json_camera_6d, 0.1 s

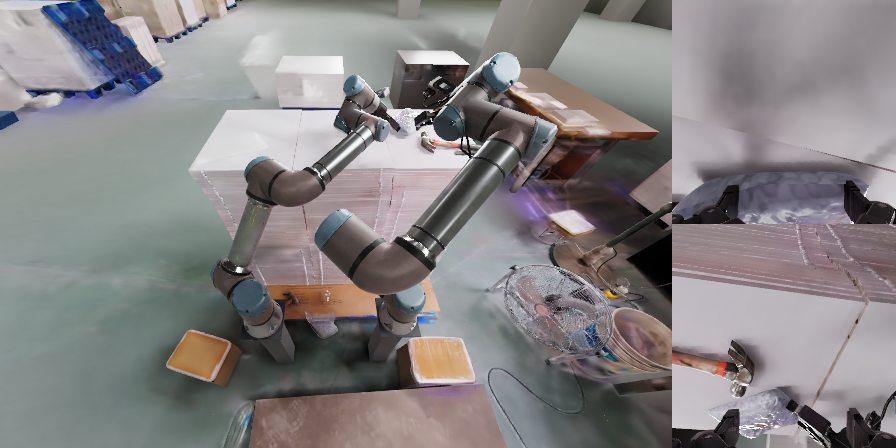R 322 -338 804, -11 -4 99, -99 11 -10, 88. L 263 -458 1078, 66 17 73, -46 -67 58, 88. Camera 567, 1 -66 -75
{"right": {"position": [0.322, -0.338, 0.804], "rotation": [0.108, 0.993, 0.054, -0.988, 0.113, -0.105], "gripper": 0.088}, "left": {"position": [0.263, -0.458, 1.078], "rotation": [-0.586, 0.721, 0.370, -0.465, -0.673, 0.575], "gripper": 0.088}}

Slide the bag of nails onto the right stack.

{"right": {"position": [0.322, -0.338, 0.804], "rotation": [0.108, 0.993, 0.054, -0.988, 0.113, -0.105], "gripper": 0.088}, "left": {"position": [0.286, -0.460, 1.087], "rotation": [-0.569, 0.748, 0.341, -0.515, -0.648, 0.562], "gripper": 0.088}}
